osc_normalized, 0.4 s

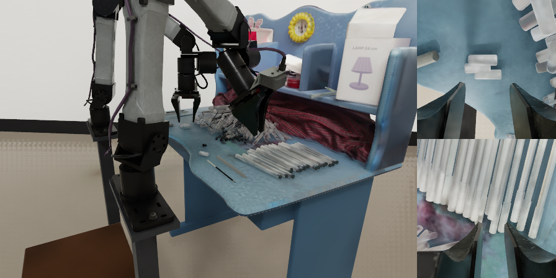R 321 -185 77, 32 -53 -79, -94 -31 -18, 21. L 257 124 35, -1 -1 -100, 90 -44 -1, 43. Camera -100 -725 291, 43 83 -34, 89 -46 0

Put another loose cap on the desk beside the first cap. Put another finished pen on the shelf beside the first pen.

[-0.020, 0.010, -0.036, 0.023, -0.035, -0.097, 0.48, 0.010, 0.063, -0.016, -0.008, -0.006, 0.031, 0.00]
